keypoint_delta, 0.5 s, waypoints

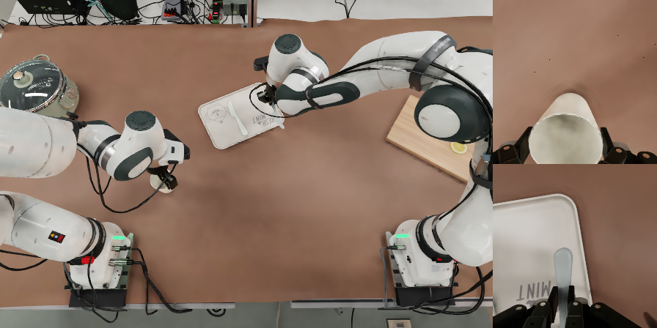R 91 959 636, -5 99 15, 96 0 29, 16. L -302 972 325, -10 99 -11, 74 0 -67, 78. Camera 1040, -1 93 37, 100 1 0

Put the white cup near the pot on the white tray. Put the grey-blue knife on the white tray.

R389534526515502498483501494 L500500500470500527530500473
